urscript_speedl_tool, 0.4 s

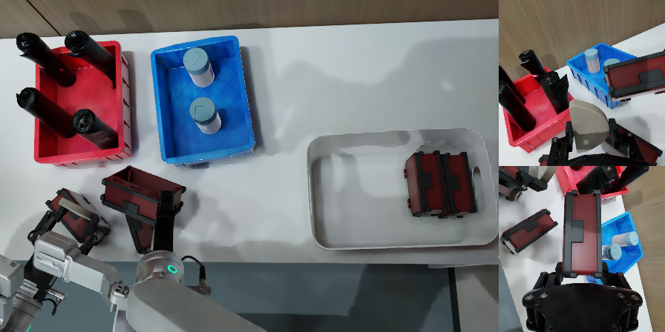R -190 648 98, -22 75 63, 27 -57 77, 46. L -338 676 96, 34 31 89, 91 14 -40, 45. Camera 861, -9 96 25, 100 9 0

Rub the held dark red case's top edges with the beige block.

speedl(in_tool([0.005, -0.005, 0.008, -0.42, 0.08, -0.30]), a=5) # right
rq_move(254) # right
speedl(in_tool([0.010, -0.029, -0.018, -0.19, -0.12, -0.63]), a=5) # left
rq_move(106) # left
